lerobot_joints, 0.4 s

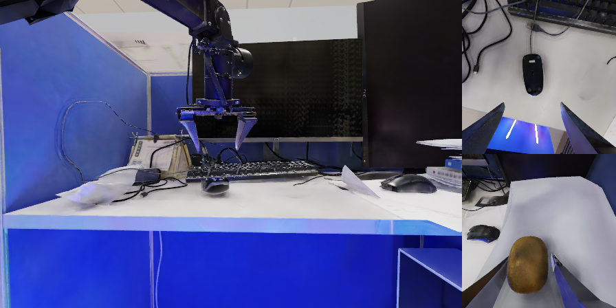R joints -56 117 96 -36 -41 -43, 372 -656 145, 76 3 -65, 1 -100 -3, 62. L joints -38 138 140 -77 -13 -50, 433 18 117, 29 3 -96, 24 -97 4, 87. Camera -38 -3 119, 100 -2 -4, -2 -100 0
{"right_j1.pos": -56.0, "right_j2.pos": 117.0, "right_j3.pos": 95.9, "right_j4.pos": -35.9, "right_j5.pos": -41.3, "right_j6.pos": -42.9, "right_grip.pos": 70, "left_j1.pos": -37.5, "left_j2.pos": 137.8, "left_j3.pos": 139.6, "left_j4.pos": -77.4, "left_j5.pos": -13.4, "left_j6.pos": -50.3, "left_grip.pos": 99}

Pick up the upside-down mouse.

{"right_j1.pos": -56.0, "right_j2.pos": 116.8, "right_j3.pos": 95.3, "right_j4.pos": -34.3, "right_j5.pos": -40.5, "right_j6.pos": -42.7, "right_grip.pos": 100, "left_j1.pos": -37.6, "left_j2.pos": 143.1, "left_j3.pos": 147.2, "left_j4.pos": -84.7, "left_j5.pos": -14.1, "left_j6.pos": -54.3, "left_grip.pos": 100}
